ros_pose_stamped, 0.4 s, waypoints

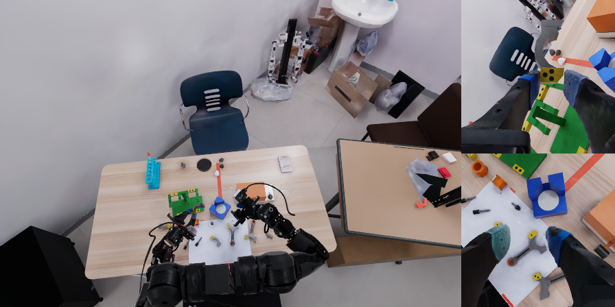R 275 -66 212, 37 57 -73, 70 -69 -19, 33. L 281 114 217, 79 -60 -16, -50 -47 -73, 21. Camera -42 -37 1251, 50 -3 -87, -11 -99 -2
right_pose: {position: {x: 0.2745, y: -0.0659, z: 0.2120}, orientation: {x: -0.870, y: -0.328, z: -0.295, w: 0.218}}
right_gripper: {position: 0.0331}
left_pose: {position: {x: 0.2811, y: 0.1140, z: 0.2174}, orientation: {x: -0.565, y: 0.512, z: -0.645, w: 0.058}}
left_gripper: {position: 0.0208}

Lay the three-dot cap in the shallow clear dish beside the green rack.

right_pose: {position: {x: 0.2835, y: -0.1100, z: 0.2002}, orientation: {x: -0.896, y: -0.171, z: -0.394, w: 0.113}}
right_gripper: {position: 0.0339}
left_pose: {position: {x: 0.3013, y: 0.1741, z: 0.2231}, orientation: {x: -0.710, y: 0.376, z: -0.590, w: 0.077}}
left_gripper: {position: 0.0000}
